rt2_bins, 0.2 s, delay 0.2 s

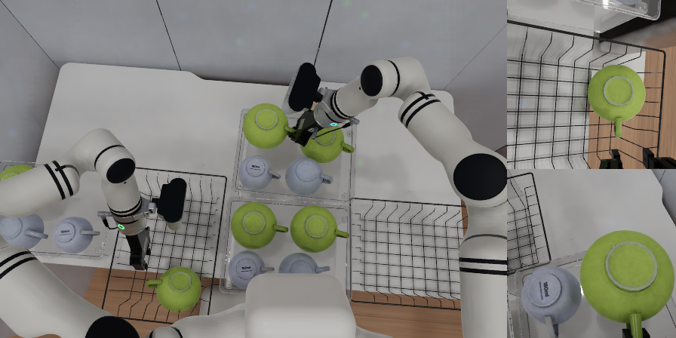R 451 -7 206, 8 35 -94, 97 -25 -1, 11. L 139 304 170, -41 2 -91, -91 -7 41, 31. Camera 104 59 1032, 29 3 -96, 9 -100 0

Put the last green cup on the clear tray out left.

0 128 128 123 128 128 128 255 127 128 127 129 131 127 124
